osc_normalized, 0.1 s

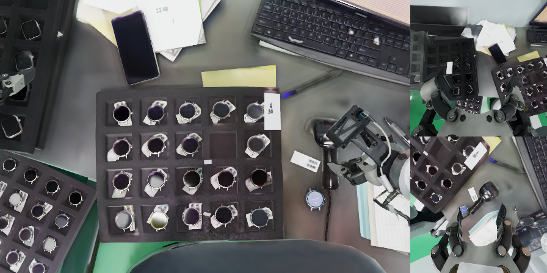R 334 -250 153, 36 37 -86, 70 -72 -1, 81. L 455 356 315, 77 -19 -61, -25 -97 -1, 121. Camera 205 19 991, 18 0 -98, 0 -100 0

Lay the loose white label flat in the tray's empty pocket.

[-0.009, 0.077, -0.026, -0.062, 0.047, 0.117, 0.01, 0.000, 0.000, 0.000, 0.000, 0.000, 0.000, -1.00]
